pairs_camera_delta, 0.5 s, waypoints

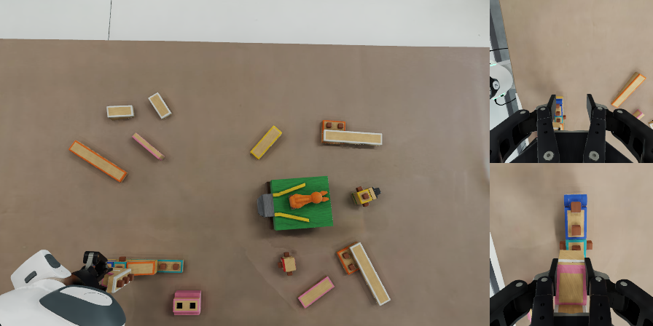R -307 255 697, -2 15 99, 5 -99 15, 32. L -492 168 555, -1 16 99, 3 -99 16, 47. Camera 864, 2 -15 -99

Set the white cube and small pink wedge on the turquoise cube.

R: position x=-5 y=-7 z=+7 rotation rx=+0.1 ry=-0.3 rz=-0.8 grip=-31 | L: position x=+1 y=+1 z=-2 rotation rx=+0.4 ry=+0.0 rz=-0.2 grip=+1
